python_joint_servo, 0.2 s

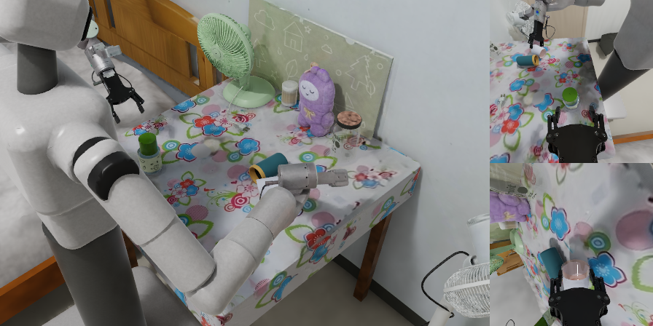R joints 16 37 -15 -91 135 40 -59, 476 -209 53, 39 49 -78, -45 -63 -63, 63. L joints -80 93 95 -113 -46 0 -67, 274 216 175, -4 -76 -65, -100 6 -1, 69. Camera -226 -830 1000, 49 55 -68, 74 -67 0
right.servo_j([0.278, 0.644, -0.263, -1.594, 2.360, 0.706, -1.034])
right.gripper.move(0.063)
left.servo_j([-1.388, 1.621, 1.661, -1.976, -0.804, 0.001, -1.173])
left.gripper.move(0.069)

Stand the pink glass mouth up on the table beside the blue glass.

right.servo_j([0.274, 0.643, -0.265, -1.594, 2.353, 0.706, -1.028])
right.gripper.move(0.022)
left.gripper.move(0.070)
